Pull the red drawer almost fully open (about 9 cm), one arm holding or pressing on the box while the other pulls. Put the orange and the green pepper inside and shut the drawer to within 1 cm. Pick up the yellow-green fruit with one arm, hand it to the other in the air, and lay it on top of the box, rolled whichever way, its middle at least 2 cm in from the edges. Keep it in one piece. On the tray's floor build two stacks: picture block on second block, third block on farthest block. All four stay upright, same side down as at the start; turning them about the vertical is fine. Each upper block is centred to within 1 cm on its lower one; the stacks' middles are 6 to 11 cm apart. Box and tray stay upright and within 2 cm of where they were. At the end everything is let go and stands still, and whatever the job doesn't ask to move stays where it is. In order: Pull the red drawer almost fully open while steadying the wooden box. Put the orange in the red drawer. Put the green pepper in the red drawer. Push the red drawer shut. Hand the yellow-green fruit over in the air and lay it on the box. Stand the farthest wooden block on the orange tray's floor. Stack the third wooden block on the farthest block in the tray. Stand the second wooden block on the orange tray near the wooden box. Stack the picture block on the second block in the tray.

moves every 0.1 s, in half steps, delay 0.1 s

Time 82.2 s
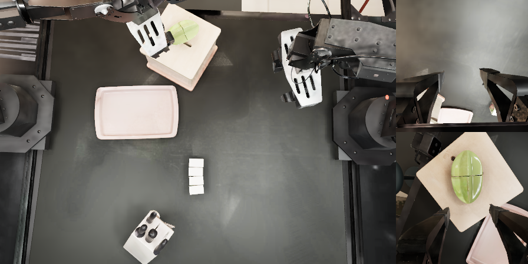C582 R484641323529594520532510406051 L548651302500600501478500597052

R537484341509586528500
R535514345509584530500
R535526347509586530500
R535534349507586528500
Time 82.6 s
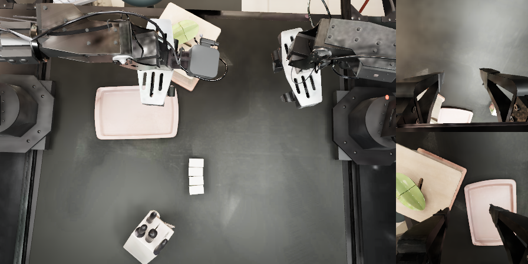C582 R490642297519598512477516404051 L548651302500600501478500597052

R535540351507584528500
R533544353505584526500
R531546353505584526500
R530554357505584526500
